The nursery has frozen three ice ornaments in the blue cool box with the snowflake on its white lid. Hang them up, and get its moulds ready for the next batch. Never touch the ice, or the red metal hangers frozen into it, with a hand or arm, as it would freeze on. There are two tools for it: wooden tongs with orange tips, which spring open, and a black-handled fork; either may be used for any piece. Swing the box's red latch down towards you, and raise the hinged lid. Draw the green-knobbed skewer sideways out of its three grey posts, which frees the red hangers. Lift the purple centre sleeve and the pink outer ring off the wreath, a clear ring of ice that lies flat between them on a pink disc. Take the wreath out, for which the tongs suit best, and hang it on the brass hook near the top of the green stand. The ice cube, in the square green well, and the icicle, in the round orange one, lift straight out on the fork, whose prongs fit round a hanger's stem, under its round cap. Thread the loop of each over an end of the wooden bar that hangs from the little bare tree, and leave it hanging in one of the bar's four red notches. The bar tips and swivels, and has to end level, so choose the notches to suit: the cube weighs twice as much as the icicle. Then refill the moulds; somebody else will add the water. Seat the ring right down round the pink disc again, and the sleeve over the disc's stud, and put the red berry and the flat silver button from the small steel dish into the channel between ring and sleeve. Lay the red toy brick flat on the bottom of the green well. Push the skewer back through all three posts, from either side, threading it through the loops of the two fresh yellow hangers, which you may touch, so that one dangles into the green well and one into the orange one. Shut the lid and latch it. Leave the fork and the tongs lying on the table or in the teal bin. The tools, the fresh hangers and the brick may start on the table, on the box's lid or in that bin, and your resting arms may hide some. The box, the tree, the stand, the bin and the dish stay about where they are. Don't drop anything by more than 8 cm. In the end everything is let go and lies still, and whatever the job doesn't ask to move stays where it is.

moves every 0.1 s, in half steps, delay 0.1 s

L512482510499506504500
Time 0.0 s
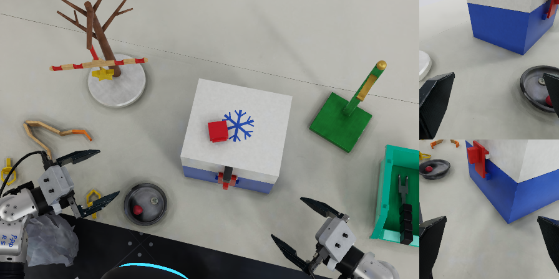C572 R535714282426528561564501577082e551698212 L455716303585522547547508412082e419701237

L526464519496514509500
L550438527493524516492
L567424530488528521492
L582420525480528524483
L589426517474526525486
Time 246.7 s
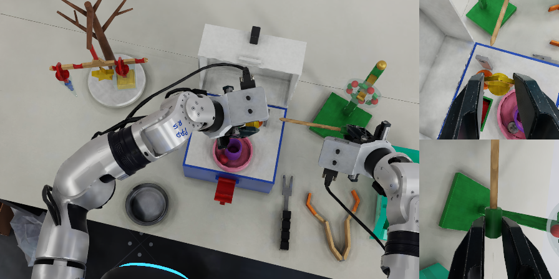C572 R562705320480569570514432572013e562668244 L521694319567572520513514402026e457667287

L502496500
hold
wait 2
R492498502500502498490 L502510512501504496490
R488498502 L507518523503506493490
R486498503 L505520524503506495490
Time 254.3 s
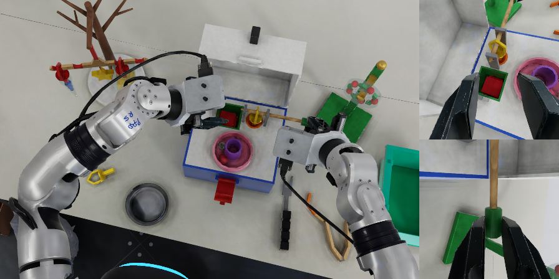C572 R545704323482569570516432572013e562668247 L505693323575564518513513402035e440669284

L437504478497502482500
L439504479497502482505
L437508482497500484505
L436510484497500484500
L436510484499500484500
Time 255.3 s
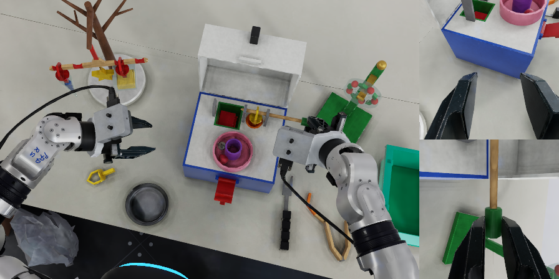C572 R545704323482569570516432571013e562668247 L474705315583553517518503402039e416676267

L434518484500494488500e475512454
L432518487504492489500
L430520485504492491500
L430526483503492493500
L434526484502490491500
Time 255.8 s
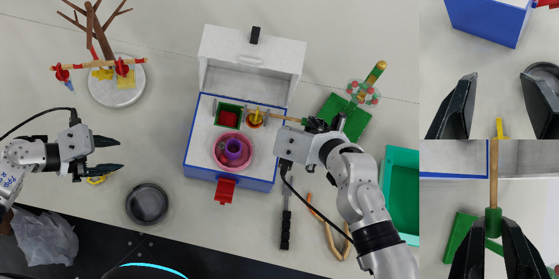C572 R545703323482569570516432571013e562668247 L458713309586548519523498403039e410678258

L433530482503490493500
L455516490503492495500
L462516493503492495500
L462520491501492496500
L459526488501492496500
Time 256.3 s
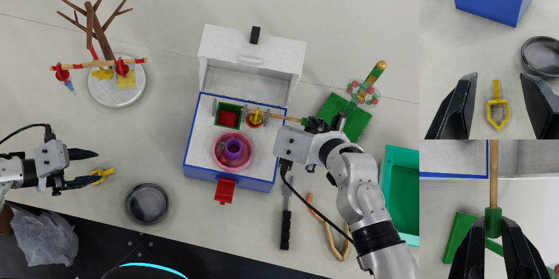C572 R545703323482569570516432571013e562668247 L449719306586546523527499404039e409680253

L463522489502492498500
L468518492502494498500
L477510494
L478510494
L480510494500496500500
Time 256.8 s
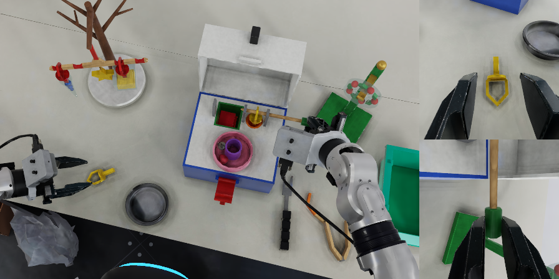C572 R545703323482569570516432571013e562668247 L444723304586543526529499404039e410684252

L478512492498494500500
L480514492
L480512492
L480512492500496500500
L483508495
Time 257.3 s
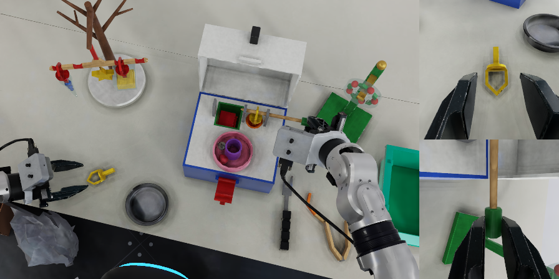C572 R545703323482569570516432571013e562668247 L441725303586543528531499405039e410685251

L487506494
L491504496
L491502496
L491504496
L491504496
L493502497
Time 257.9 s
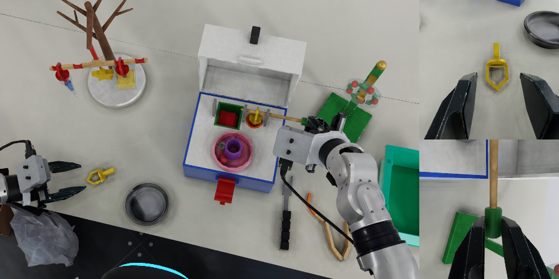C572 R545703323482569570516432571013e562668247 L440726303586543528532499405039e410686251

L495502497
hold
hold
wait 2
L511510504498498502500
L520520508497498505500
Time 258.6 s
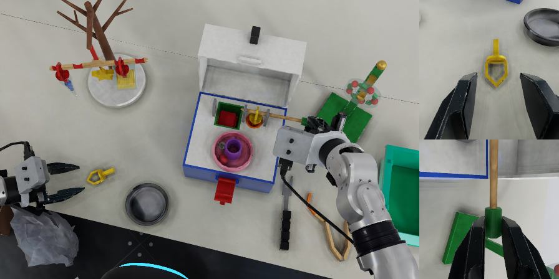C572 R545703323482569570516432571013e562668247 L440726302585543529532499405039e410686251

L523524506495500507500
L523526502495502505500
L520524500
L518522501
L510518498
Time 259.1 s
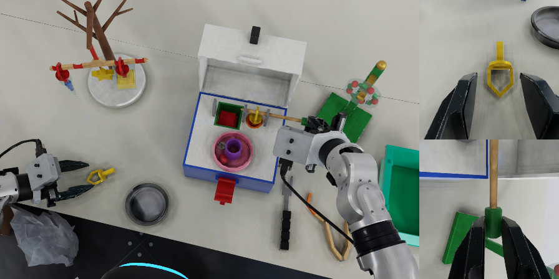C572 R545703323482569570516432571013e562668247 L444729304584545529533499406039e411687252

L510516500
L513516502
L516516501
L514516499
L512512498
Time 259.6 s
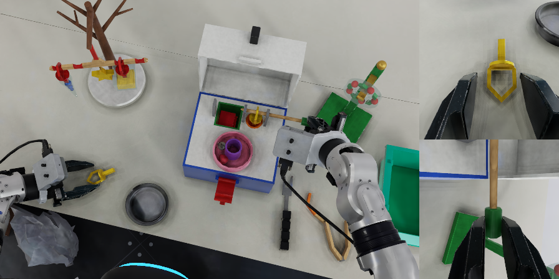C572 R545703323482569570516432571013e562668247 L445732305584545529534498406039e413689253

L508508498
L506506497498502502460
L506506497498502502460
L506506497498502502473
L504506497498502502474
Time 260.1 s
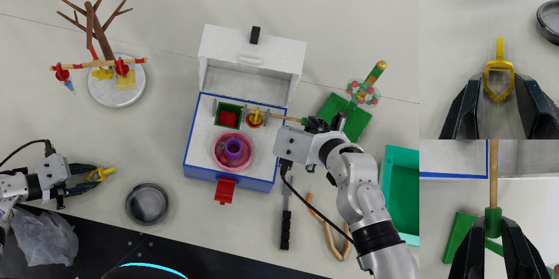C572 R545703323482569570516432571013e562668247 L446732305584546529534499406027e413689253

L503506495498502502474
L501506496
L501504496
L499504496
L499504496
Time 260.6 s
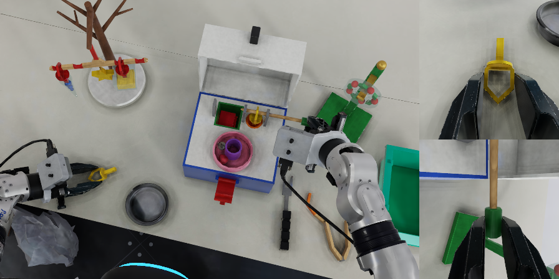C572 R545703323482569570516432571013e562668247 L447732305584546529533499406027e413689253

L500504498
L500504498
L500504498
L500504498
L500504498
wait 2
L500478498
L500454498
L511432506508504500490
L527410525522508500490
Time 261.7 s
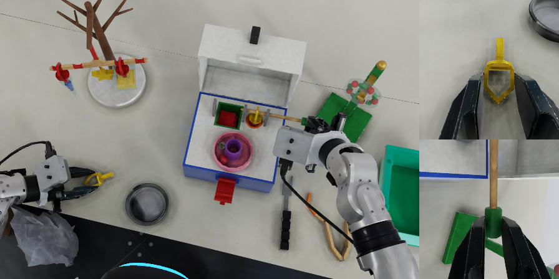C572 R545703323482569570516432571013e562668247 L445730303582552526531497405027e410684253

L539408533534514506490
L543414532538518509490
L545420534543520512490
L543426532544520516490
L545432530544520516490
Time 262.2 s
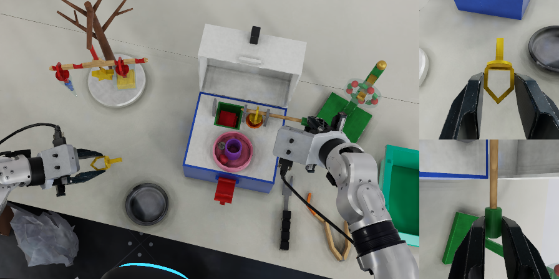C572 R545703323482569570516432571013e562668247 L452716308580553527520520404027e408677254

L545436530544520516490
L544440528544518516490
L542444527546518516490
L541448525546518516490
L541448523545520514490
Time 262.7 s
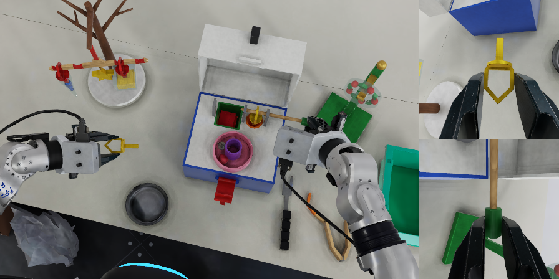C572 R545703323482569570516432571013e562668247 L461706313576557532501549413027e409673257

L543452520543520512490
L543454520543520512490
L542456518543520512490
L542456516545520512490
L542458516545522512490
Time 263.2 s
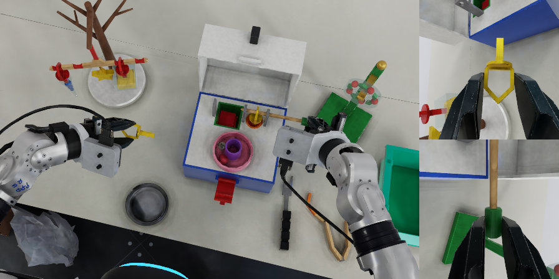C572 R545703323482569570516432571013e562668247 L469700317573556539482571432027e411674262

L543456514545522512490
L543458512543524512490
L541460510543524512490
L540460509543526510490
L538462509543526510490
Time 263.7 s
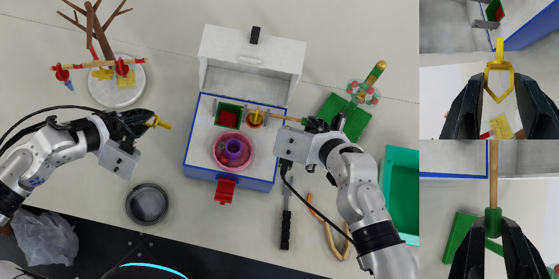C572 R545703323482569570516432571013e562668247 L477694320574552543464584460027e415675266

L540464507543528510490
L538466507541528510490
L538468505541528510490
L537468503541528510490
L535470501539530511490
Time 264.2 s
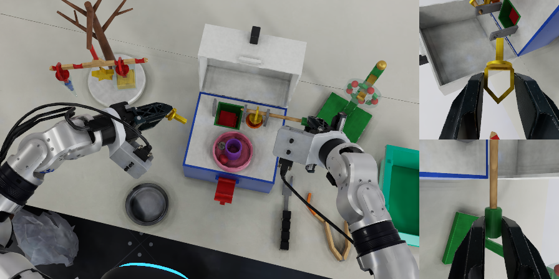C572 R545703323482569570516432571013e562668247 L484690322577548543450586493027e419675271

L535470499539530511490
L534474497537532511490
L534474497537532511490
L534476497535532514490
L532480496535532514490
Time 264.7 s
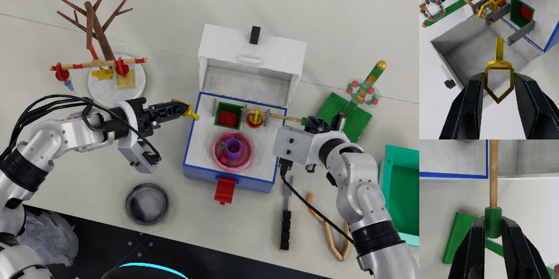C572 R545703323482569570516432571013e562668247 L491688323580545539443578527027e423674276

L531482494533534514490
L531484494533534514490
L529486494534532516490
L529488492532532516490
L519486494522522510490
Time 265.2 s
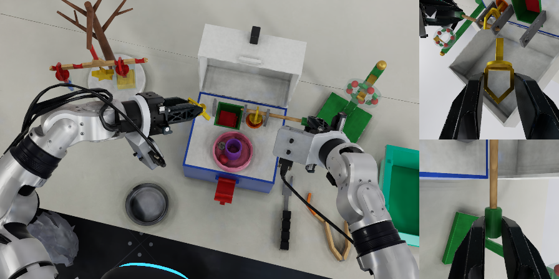C572 R545703323482569570516432571013e562668247 L496687323583547531444560558027e429672280

L517488495518520509490
L521486494520522508490
L521486494520522508490
L521488494520522510490
L521488494520524510490
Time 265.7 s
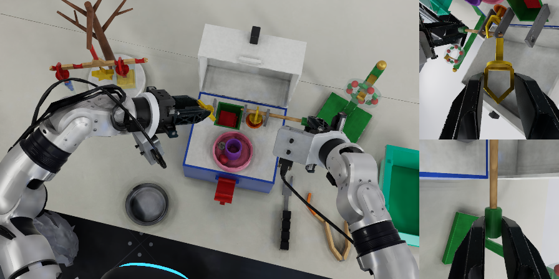C572 R545703323482569570516432571013e562668247 L499688322582551526449545573027e432669282

L521488494521524512490
L513488495514514508490
L509486496506508501490
L509482494
L509480494
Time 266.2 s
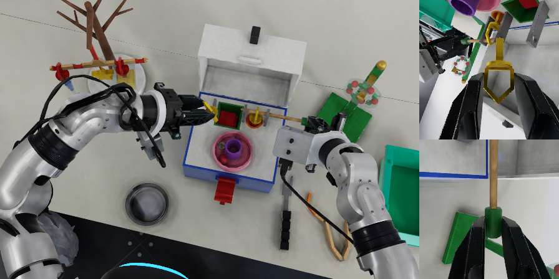C572 R545703323482569570516432571013e562668247 L501689322581554522454535582027e434667283

L509480496
L509480496
L509482496
L506488497
L504492497
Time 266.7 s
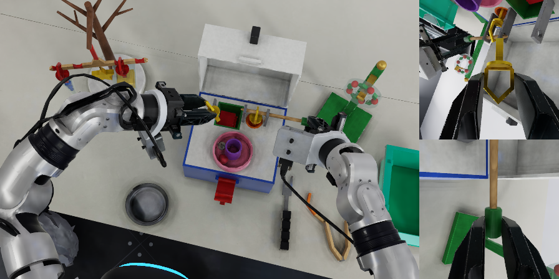C572 R545703323482569570516432571013e562668247 L502688322582553522456535583027e435667283

L502496500
hold
hold
L508504498510510508490
L516508497520520517490
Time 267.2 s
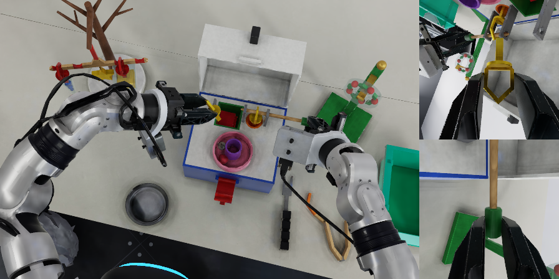C572 R545703323482569570516432571013e562668247 L503686321583552520458534584026e436666284

L516520501527524525490
L513526504528526527490
L513528504528526527490
L513530504530524527490
L511530504528522527490e523470504
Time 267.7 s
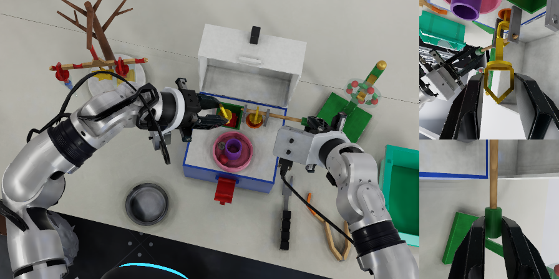C572 R545703323482569570516432571013e562668247 L507689320577562515472511595026e441663285

L509526504525520526490e521466502
L505526503518516521490
L504530499512514518490
L505522503516512517490
L503516507517512515490
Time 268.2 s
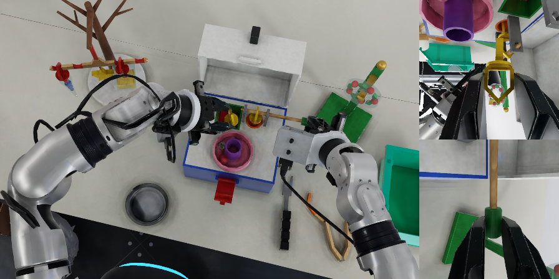C572 R545703323482569570516432571013e562668247 L510693320570570515487493599026e445658286

L502514508513510514490
L500514508511508512490
L497512507508504509490
L493508507505500505490
L495506507
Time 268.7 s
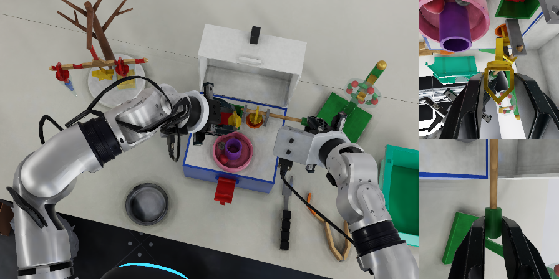C572 R545703323482569570516432571013e562668247 L512695320566574515495485599026e448655286

L495504507
L495502507
L495502507
L497500505
hold
